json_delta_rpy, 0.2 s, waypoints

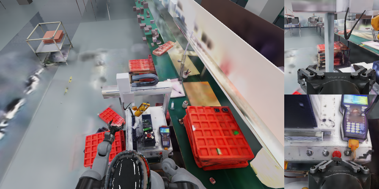R 309 -184 -15, 49 6 -87, 13 -99 0, 0. L 540 215 192, 95 -16 -26, -17 -99 0, 102. Camera -61 -50 1282, 64 4 -76, 3 -100 -2

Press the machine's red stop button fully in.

{"right": {"position": {"x": 5.8, "y": -1.7, "z": -3.9}, "rotation": {"roll": -0.2, "pitch": -0.1, "yaw": 0.1}}}
